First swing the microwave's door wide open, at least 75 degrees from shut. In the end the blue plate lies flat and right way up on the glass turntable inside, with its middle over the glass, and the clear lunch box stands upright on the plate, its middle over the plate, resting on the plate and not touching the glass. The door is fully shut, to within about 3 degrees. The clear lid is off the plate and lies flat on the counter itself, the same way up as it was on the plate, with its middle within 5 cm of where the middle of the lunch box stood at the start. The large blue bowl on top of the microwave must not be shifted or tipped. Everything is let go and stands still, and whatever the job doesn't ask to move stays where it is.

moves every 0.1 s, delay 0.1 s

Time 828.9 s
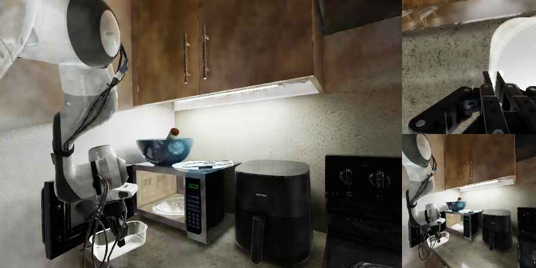C500 R427595422513598512431500573010e437454329

hold
hold
hold
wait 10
R500500499499500500533
R500500499500500499533
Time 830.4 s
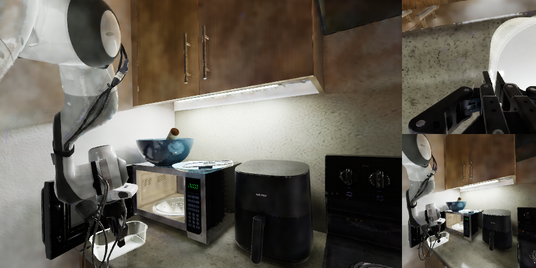C500 R427595422512598512432500573010e437454330

R500499499500500499532
R500499500500500499523
R500498501500500500514
R500498501500500500506
R500498501
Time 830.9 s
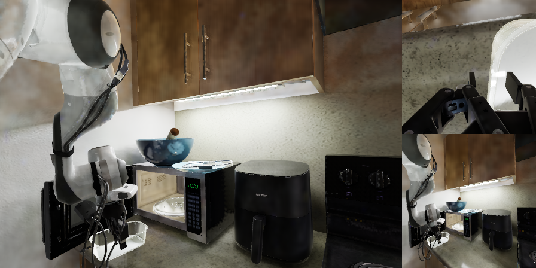C500 R427595422512599512431500573042e437454329

R500498501
R500498501
hold
hold
hold
hold
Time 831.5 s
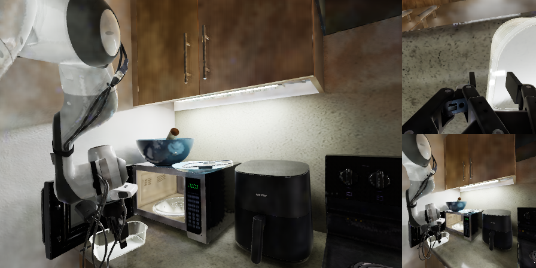C500 R427595422513598512431500573042e437452328

R500478496
R500455493
R517441487500498501500
R534434479500496502500
R548448475500495502500
R553463473500495503500
